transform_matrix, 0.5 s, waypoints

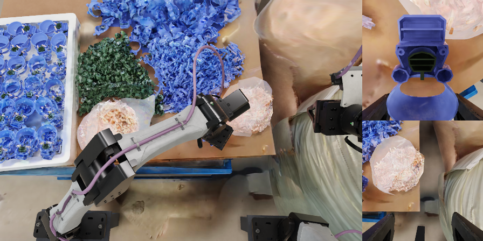R 275 -322 277, 51 6 -86, 7 -100 -2, 55. L 272 -95 57, 7 -15 -99, -52 -85 9, 56. Camera 68 -5 807, 31 1 -95, 3 -100 0
right matrix: 0.860 0.073 0.505 0.275 0.051 -0.997 0.057 -0.322 0.508 -0.023 -0.861 0.277; gripper: 0.055
left matrix: 0.850 -0.522 0.068 0.272 -0.509 -0.848 -0.147 -0.095 0.135 0.090 -0.987 0.057; gripper: 0.056

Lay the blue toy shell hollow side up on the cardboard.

right matrix: 0.881 0.024 0.472 0.275 0.021 -1.000 0.012 -0.327 0.472 0.000 -0.882 0.277
left matrix: 0.891 -0.452 -0.033 0.259 -0.452 -0.892 0.021 -0.077 -0.039 -0.004 -0.999 0.022; gripper: 0.045
